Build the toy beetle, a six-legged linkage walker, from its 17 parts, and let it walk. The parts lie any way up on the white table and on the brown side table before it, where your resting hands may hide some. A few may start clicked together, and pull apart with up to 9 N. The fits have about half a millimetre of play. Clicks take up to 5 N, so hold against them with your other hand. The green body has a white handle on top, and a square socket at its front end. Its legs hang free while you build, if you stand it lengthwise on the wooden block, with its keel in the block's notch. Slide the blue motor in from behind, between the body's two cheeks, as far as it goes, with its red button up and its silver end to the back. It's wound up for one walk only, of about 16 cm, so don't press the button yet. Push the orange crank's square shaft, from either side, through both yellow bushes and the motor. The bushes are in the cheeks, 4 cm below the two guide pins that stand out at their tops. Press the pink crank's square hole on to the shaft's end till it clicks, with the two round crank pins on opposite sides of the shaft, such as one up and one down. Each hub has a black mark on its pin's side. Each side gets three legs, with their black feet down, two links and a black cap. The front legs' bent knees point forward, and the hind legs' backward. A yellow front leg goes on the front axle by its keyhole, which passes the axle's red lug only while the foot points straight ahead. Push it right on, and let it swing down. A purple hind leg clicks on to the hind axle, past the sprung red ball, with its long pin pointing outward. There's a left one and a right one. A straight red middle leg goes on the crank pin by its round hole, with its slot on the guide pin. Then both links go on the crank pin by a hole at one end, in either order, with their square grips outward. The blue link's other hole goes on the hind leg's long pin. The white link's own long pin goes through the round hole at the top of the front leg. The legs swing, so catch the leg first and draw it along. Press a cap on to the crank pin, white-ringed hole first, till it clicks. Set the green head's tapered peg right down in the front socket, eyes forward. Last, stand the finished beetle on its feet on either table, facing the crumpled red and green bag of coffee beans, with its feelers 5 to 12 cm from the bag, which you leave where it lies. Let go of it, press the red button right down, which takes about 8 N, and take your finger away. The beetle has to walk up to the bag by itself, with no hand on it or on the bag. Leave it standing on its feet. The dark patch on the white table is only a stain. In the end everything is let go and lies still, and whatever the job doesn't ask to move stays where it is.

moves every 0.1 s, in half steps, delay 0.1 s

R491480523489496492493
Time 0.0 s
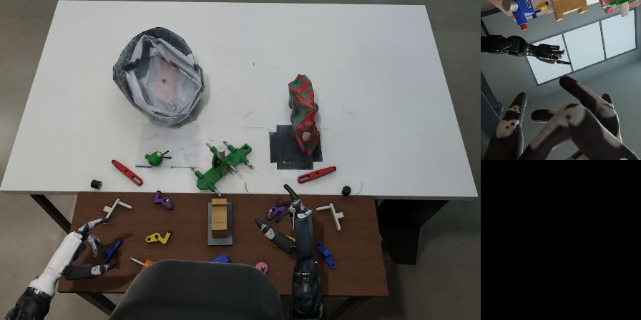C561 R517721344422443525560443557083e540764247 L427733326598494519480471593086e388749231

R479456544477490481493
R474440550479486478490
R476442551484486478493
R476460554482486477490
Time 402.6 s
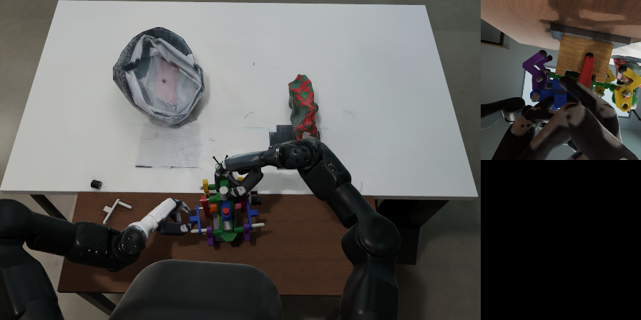C561 R491732356439523424422498562020e563704317 L471752347598521508488517598013e394685316

L525498493500506493490
R498504496 L524498490500502497490e517500510
R498504496 L521496491e519498511
R498504496 L521498491
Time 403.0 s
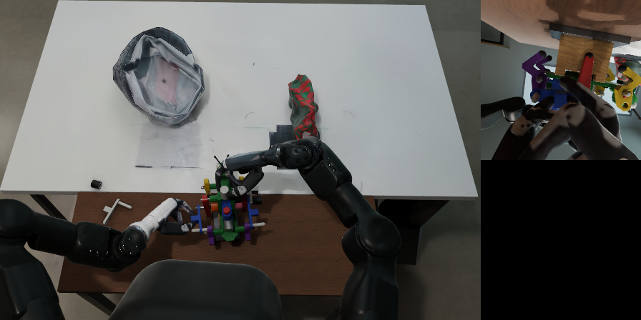C561 R491732356439523424422498562020e564704317 L472752348598519509488516598013e394686316

R498504496 L520496492498506496490
R498504496 L520498492498506496490
R498502496 L521498491498506496490
R498502496 L521498491498506496490
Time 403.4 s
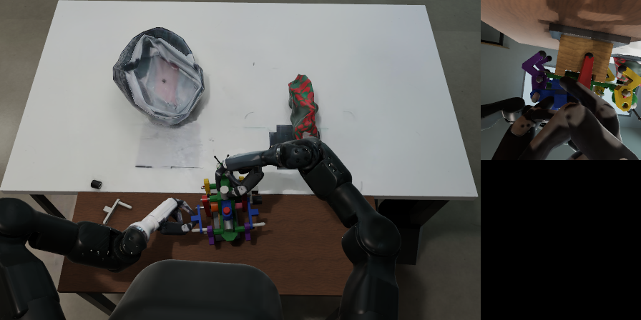C561 R491732356439523424422498562020e564704317 L472752348598520509488516598013e395685316

R498502496 L521498491498506496490
R498504496 L521498491498506496490
R498502496 L520496490500508497490
R498504496 L520496490500512497490
R498504496 L518496488499508494490
R498502496 L518496488500504490490
R498504496 L517494490500500493490
R498504496 L510496490498496499490
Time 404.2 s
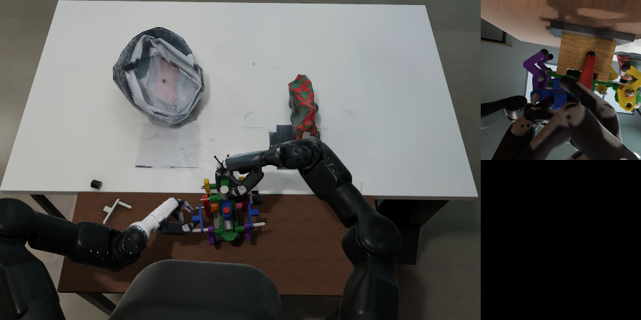C561 R491732356439523424422498562020e564704317 L473752347598517507490516598013e395685316

R498502496 L505494493498498503490
R498502496 L505492493498502506490
R498504496 L505494493499506502490
R498502496 L506494495501508496490
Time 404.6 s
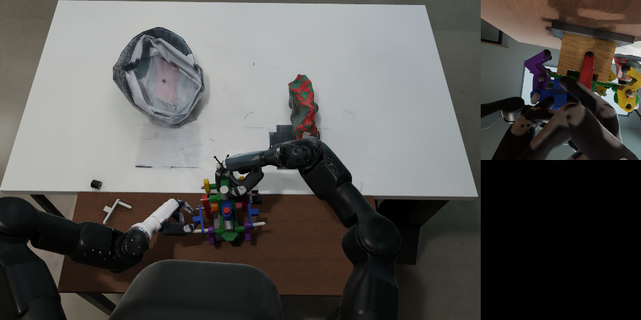C561 R491732356439523424422498562020e563704317 L473752347598520509487517598013e396685317

R498502496 L506494495501506496490
R498504496 L506496495
R500504497 L506494495
L506494495
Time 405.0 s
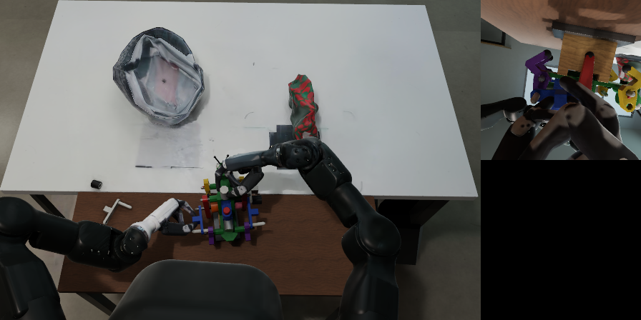C561 R491732356439523424422497562020e563704317 L473752347598520508489516598013e395685317

R500504497 L506494495
R500504497 L506496495
R498502496 L506496495
R498502499 L506496495
L507496497
L507496497
L505498496
L507498497500504497490
L507498497500508497490
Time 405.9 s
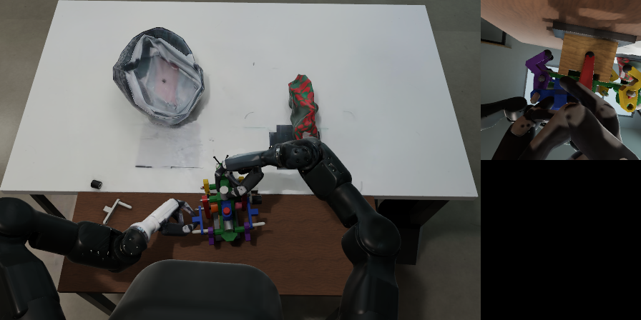C561 R491732356439523424421497562020e563704317 L473752347598519507490516598013e395685317

L507500497501504496490
L508500499500498493490
L508500499500494497490
L510500497499492502490
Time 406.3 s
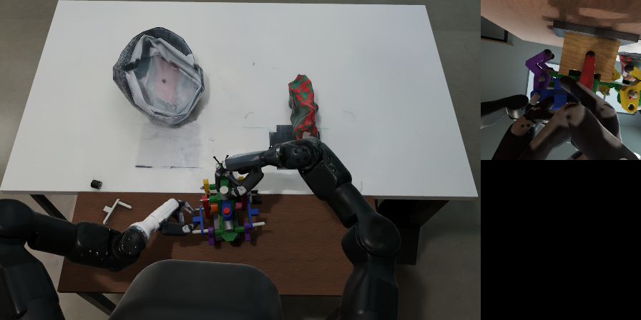C561 R491732356439523424421497562020e563704317 L473752347598517507490516598013e395686316

L510498497498496506490
L508498499499502509490
L510498500501506506490
L510498500500510503490
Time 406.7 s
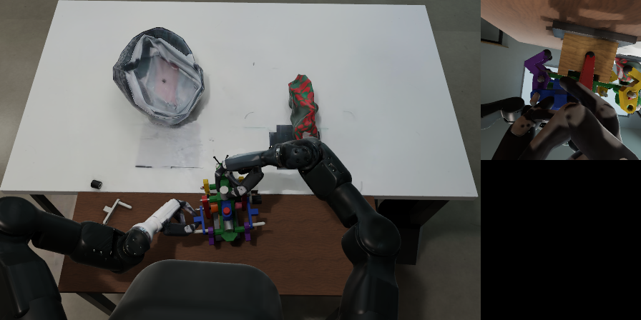C561 R491732356439523424421497562020e563704317 L474752347598520509487517598013e396685317

L507500500501506498490
L506500499501500496490
L504500498
hold
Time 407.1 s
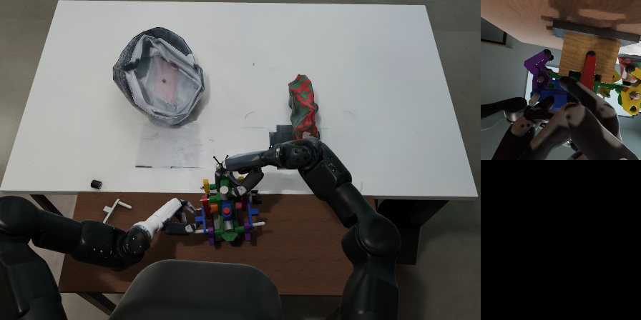C561 R491732356439523424421497562020e563704317 L474752347598519507490517598013e396685317

hold
L503498500
L504498501
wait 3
L501500498
hold
L500498500500500500514
L498498499500500500507
L498496499500500500507
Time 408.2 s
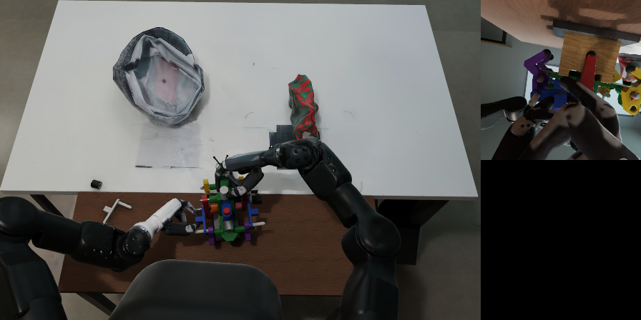C561 R491732356439523424421497562020e563704317 L475751347598518507490517598014e396685317

L493496500499500502505
L494498501
L493500503
L487500501
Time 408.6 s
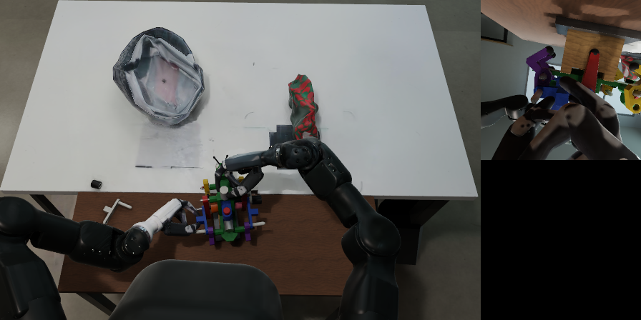C561 R491732356439523424421497562020e563704317 L475751346598518506491517598016e396685317

L480498500
L477498501
L477500501
L480502500
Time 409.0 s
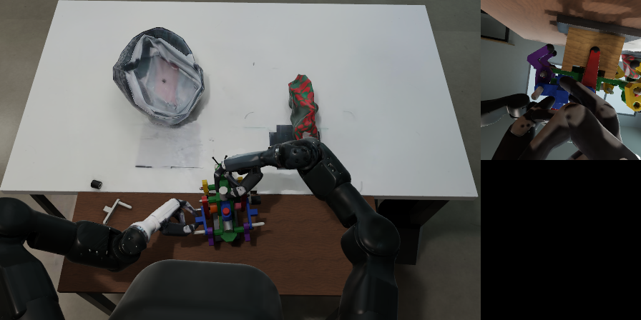C561 R490732355440523424421497561020e563704317 L474750346598517505492517598017e394684316

L477504501
L474504501
L477506501
L480508503499496504500
